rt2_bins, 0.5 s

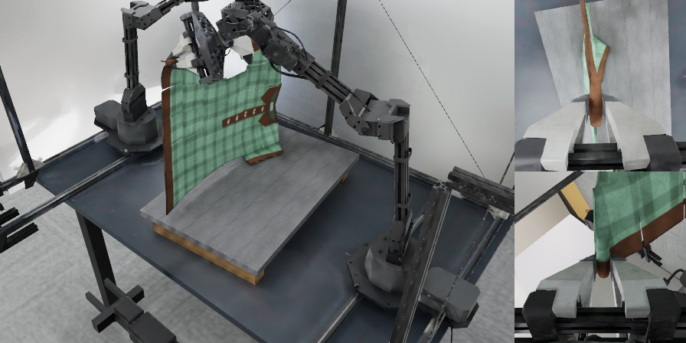R -158 64 490, -36 79 -50, -29 -61 -74, 12. L 155 100 424, 21 -18 -96, -7 -98 17, 12. Camera -827 -729 989, 60 50 -62, 64 -77 0

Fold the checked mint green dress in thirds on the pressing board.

0 131 146 128 146 115 116 255 135 147 150 119 114 155 255
